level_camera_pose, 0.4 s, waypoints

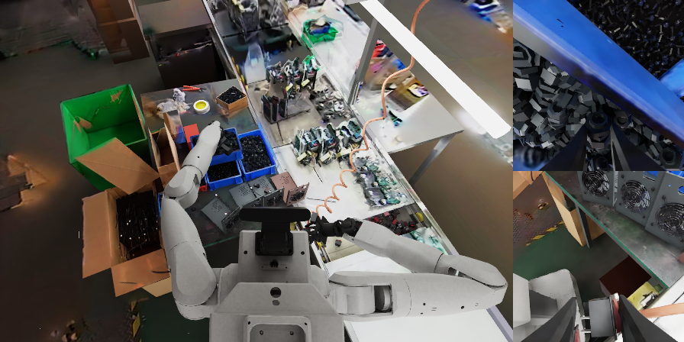R 196 1269 511, -76 61 21, 33 8 94, 37. L -249 1323 1014, -11 98 18, -61 8 -79, 21. Camera 1475, -2 84 55, 100 2 0
R549817378424561521533508594037 L438831504489598518439508421021

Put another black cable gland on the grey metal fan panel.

R530809389429569513520503598000 L437816503489598518440508421000
